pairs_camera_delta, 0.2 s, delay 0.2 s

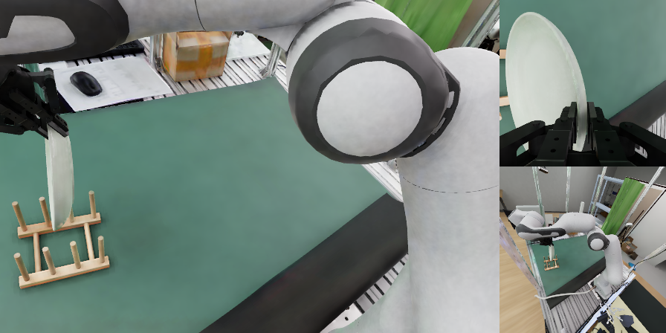R -297 -58 541, 31 48 82, 86 -50 -3, 9. Camera 718, 23 -68 -69

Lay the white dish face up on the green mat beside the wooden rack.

position x=+77 y=-11 z=+40 rotation rx=-5.1 ry=-11.4 rz=+5.1 grip=-9
